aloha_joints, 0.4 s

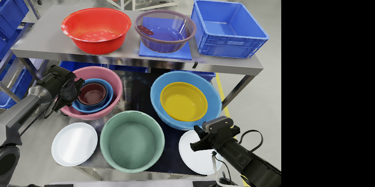R joints 50 35 -35 -37 55 38, 199 -237 215, 78 17 -61, -31 94 -14, 24. L joints -12 93 -74 16 65 -79, 352 280 152, 24 22 -95, -86 49 -11, 22. Camera -14 8 701, 60 -4 -80, -1 -100 4
[-0.217, 1.620, -1.298, 0.276, 1.133, -1.382, 0.26, 0.870, 0.610, -0.614, -0.653, 0.959, 0.662, 0.28]

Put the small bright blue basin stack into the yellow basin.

[-0.209, 1.727, -1.230, 0.266, 1.039, -1.389, 0.25, 0.868, 0.610, -0.614, -0.653, 0.958, 0.662, 0.28]
